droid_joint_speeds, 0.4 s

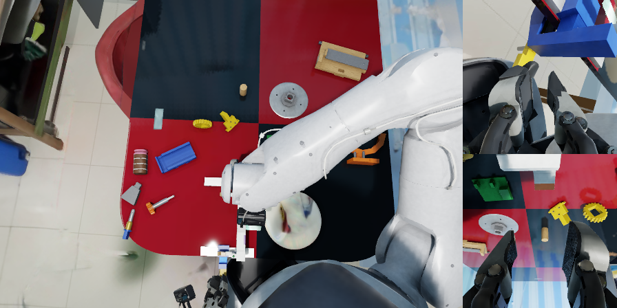R joints 44 -63 -39 -124 -21 -46 58, 333 -144 218, 20 -17 -96, 66 75 0, 45. L joints 81 -26 -6 -116 7 3 21, 137 105 3, 45 -68 -58, -14 -69 71, 8. Camera 253 -33 994, 17 -14 -97, -64 -77 0

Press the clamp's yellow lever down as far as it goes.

[0.00, 0.00, 0.00, 0.00, 0.00, 0.00, 0.00, 0.62, 0.05, -0.25, 0.02, 0.42, 0.07, -0.21, 0.17, 0.94]
